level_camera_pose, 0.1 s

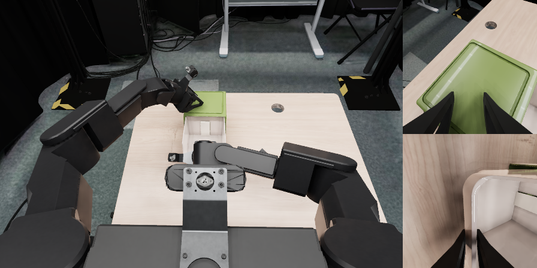R -7 791 546, 1 87 49, 4 -49 87, 14. L -33 706 739, 66 63 41, 51 1 -86, 37. Camera 846, -2 77 64, 100 3 0
R498698386501587549504451587014 L492676435566563541551501414037

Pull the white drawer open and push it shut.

R499698387502587548504452587000 L492679434566564539551500414038
